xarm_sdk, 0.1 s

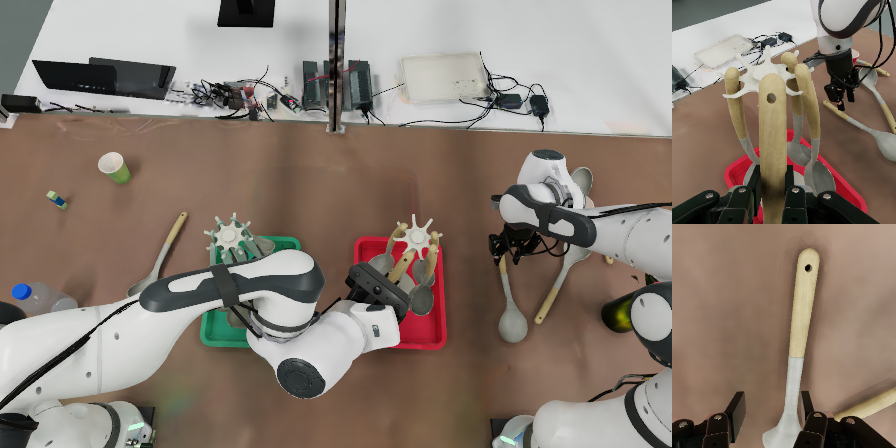R 469 -498 101, -41 -1 -91, 10 -99 -3, 50. L 302 -130 387, 62 -45 -64, -61 -79 -3, 21. Camera 25 -16 1267, 42 0 -91, 4 -100 2
right.set_servo_cartesian([469.0, -498.4, 100.9, -178.1, 24.1, 6.7])
right.set_gripper_position(488)
left.set_servo_cartesian([302.0, -130.0, 386.5, -177.2, -50.0, -40.0])
left.set_gripper_position(205)

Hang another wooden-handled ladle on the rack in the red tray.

right.set_servo_cartesian([492.8, -520.3, 60.2, -180.1, 30.1, 0.2])
right.set_gripper_position(486)
left.set_servo_cartesian([307.5, -124.4, 379.3, -179.1, -51.7, -37.5])
left.set_gripper_position(0)
